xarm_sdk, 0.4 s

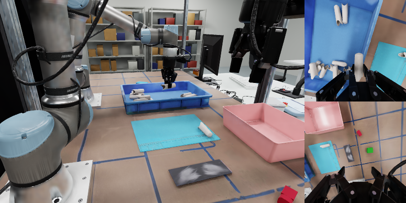R 496 -461 350, -7 1 -100, -21 -98 0, 87. L 522 155 149, -1 1 -100, 27 -96 -1, 30. Camera 213 -791 448, 20 90 -37, 98 -22 1
right.set_servo_cartesian([495.6, -461.2, 350.0, 180.0, 4.1, -11.9])
right.set_gripper_position(846)
left.set_servo_cartesian([521.9, 155.1, 148.5, -179.4, 0.3, 15.7])
left.set_gripper_position(292)

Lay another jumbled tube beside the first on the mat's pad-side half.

right.set_servo_cartesian([495.7, -461.0, 350.1, 180.0, 4.1, -11.9])
left.set_servo_cartesian([566.0, 35.6, 123.1, -179.4, 0.9, -25.0])
left.set_gripper_position(0)
